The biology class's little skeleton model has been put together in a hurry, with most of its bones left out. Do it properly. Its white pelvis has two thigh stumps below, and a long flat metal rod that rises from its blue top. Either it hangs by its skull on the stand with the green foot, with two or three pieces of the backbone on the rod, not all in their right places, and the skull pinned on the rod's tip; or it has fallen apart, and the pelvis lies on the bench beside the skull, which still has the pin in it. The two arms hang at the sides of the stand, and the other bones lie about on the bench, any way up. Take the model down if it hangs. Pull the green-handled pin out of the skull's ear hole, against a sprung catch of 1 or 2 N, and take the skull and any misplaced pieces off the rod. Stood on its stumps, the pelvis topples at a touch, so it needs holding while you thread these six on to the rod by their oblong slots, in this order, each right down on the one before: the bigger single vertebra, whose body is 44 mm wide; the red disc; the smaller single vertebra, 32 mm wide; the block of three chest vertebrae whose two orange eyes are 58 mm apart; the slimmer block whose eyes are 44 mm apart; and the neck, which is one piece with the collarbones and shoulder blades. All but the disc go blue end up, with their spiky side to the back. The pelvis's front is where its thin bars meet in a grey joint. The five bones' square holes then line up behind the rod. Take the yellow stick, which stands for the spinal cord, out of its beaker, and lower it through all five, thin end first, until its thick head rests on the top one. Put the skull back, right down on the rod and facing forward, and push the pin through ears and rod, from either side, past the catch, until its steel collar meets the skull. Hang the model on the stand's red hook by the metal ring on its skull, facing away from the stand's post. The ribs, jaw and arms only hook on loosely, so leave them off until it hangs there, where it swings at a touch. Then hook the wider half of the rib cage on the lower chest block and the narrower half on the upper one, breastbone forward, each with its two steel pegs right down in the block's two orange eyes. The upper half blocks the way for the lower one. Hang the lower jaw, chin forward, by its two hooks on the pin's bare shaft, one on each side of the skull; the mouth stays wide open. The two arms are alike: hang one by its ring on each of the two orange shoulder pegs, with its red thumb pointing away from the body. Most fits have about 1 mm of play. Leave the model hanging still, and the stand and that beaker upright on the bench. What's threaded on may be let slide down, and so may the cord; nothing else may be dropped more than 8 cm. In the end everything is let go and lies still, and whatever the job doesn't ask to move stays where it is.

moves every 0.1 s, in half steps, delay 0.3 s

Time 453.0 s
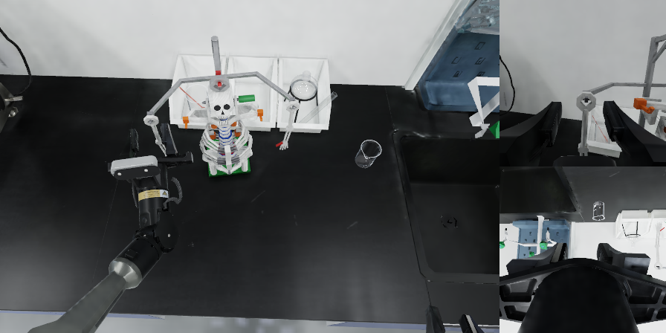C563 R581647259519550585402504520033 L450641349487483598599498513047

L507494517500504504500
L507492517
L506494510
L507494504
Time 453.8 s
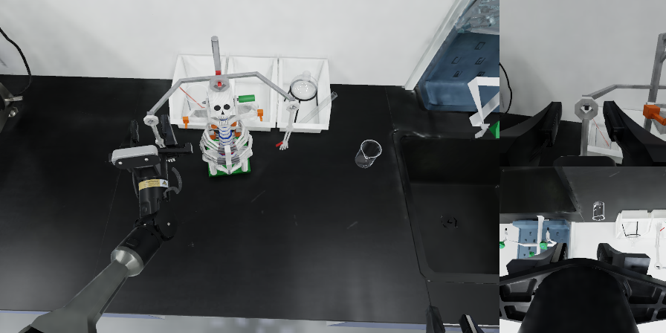C563 R581647259519550585402504520033 L450641354487483598599499513047

L505494498
L503494499
L501494498
L499492497
L498492499
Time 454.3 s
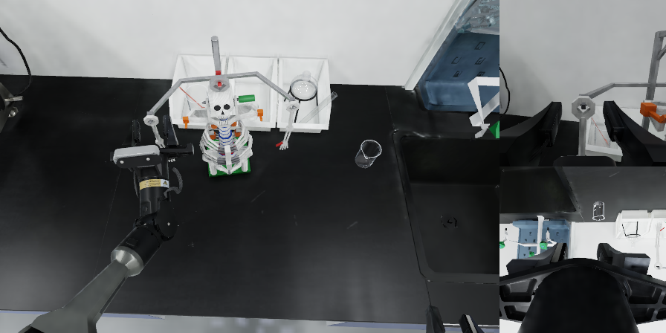C563 R581647259519550585402504520033 L451642354489483598599500511047

L498494499
L499494497
L499494497
L501496498
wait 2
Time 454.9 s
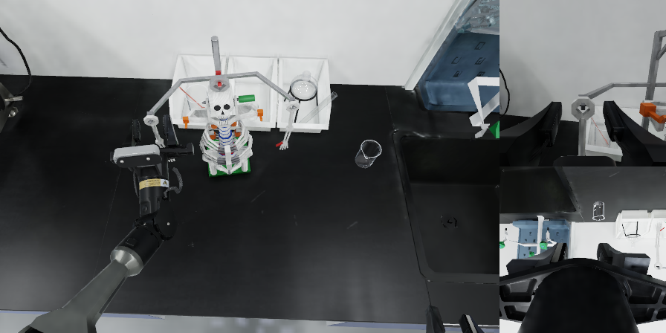C563 R581647259519550585402504520033 L451641354489483598599501511047

hold
L500500500498500499460
L497500501498500499460
L497500501500500500469
L500502500501500498475
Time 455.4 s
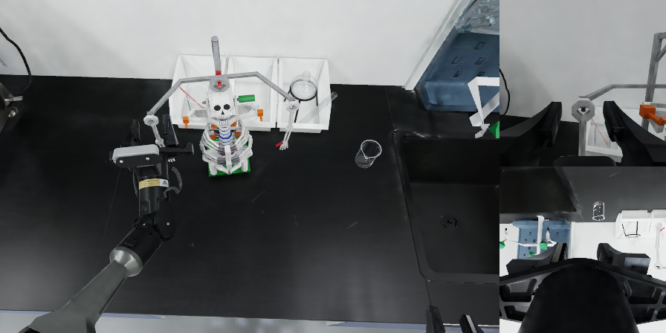C563 R581647259519550585402504520033 L451641354489483598599501511040

L500502500501500498475
L500502500500500500475
hold
hold
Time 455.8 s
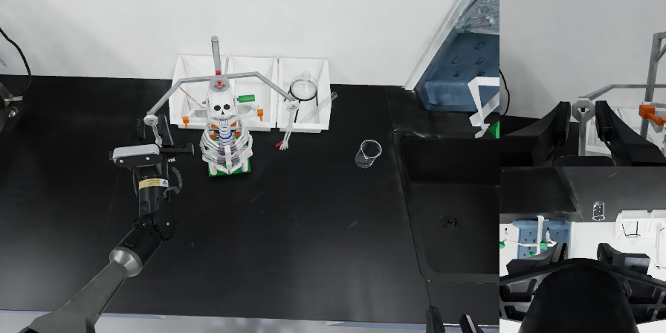C563 R581647259519550585402504520033 L451641354489483598599501511027

hold
hold
L498492499
L498484499
L500486500
L498488499
L498494499
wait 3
